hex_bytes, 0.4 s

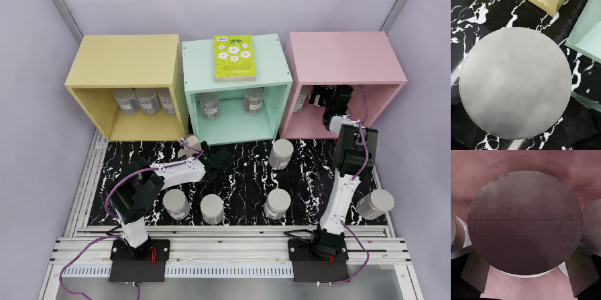R 412 867 779, 1 24 97, 100 0 -1, 80. L -142 915 460, -50 52 70, 82 2 57, 87. Camera 974, -1 87 49, 100 1 0

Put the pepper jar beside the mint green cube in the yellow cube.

80E8028017FD8048066E77F87F78038067FF807000
